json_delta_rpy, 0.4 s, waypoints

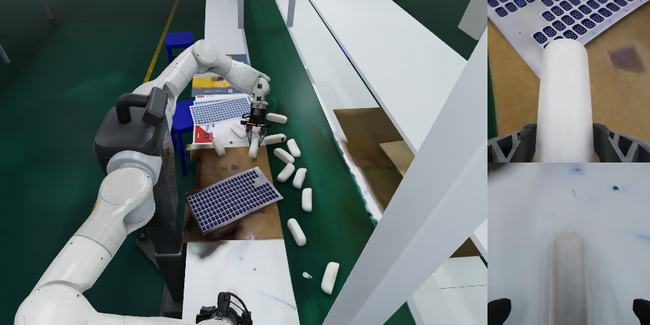R 221 -368 70, 11 59 -80, 98 -18 1, 82. L 370 353 68, -16 -58 -80, -96 27 0, 34. Camera 245 -683 995, 5 70 -71, 100 -7 0

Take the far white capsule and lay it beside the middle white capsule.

{"right": {"position": {"x": -0.2, "y": 0.1, "z": -0.2}}, "left": {"position": {"x": 40.4, "y": -121.5, "z": 20.3}, "rotation": {"roll": -5.2, "pitch": -3.3, "yaw": 5.8}, "grip": 0.28}}
